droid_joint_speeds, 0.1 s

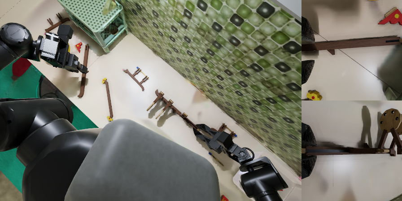R joints 119 -114 -74 -101 -34 -5 31, 308 -145 13, -1 71 -71, 100 0 -1, 16. L joints 67 48 53 -116 131 58 58, 122 485 66, 1 0 -100, 57 -82 1, 33. Camera 160 37 851, 11 10 -99, 67 -74 0

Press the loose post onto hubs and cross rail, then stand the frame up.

[0.00, 0.00, 0.00, 0.00, 0.00, 0.00, 0.00, 1.00, 0.01, 0.00, -0.01, 0.03, 0.05, -0.05, 0.04, 0.65]
